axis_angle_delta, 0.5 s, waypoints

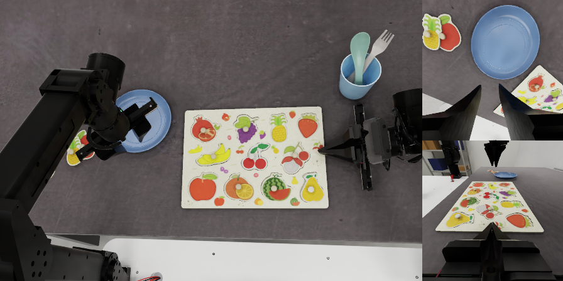R 266 -110 13, -3 93 -37, 100 3 0, 0. L 262 274 76, 0 -2 -100, 60 -80 2, 34. Camera -3 1 842, 33 14 -93, 4 -99 -13

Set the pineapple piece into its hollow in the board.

right position: 0.0 -0.3 -0.7; rotation: -0.97 0.12 -0.19 2.6
left position: 0.2 12.2 -0.8; rotation: -0.40 -0.04 -0.92 4.4; gripper: 3.4
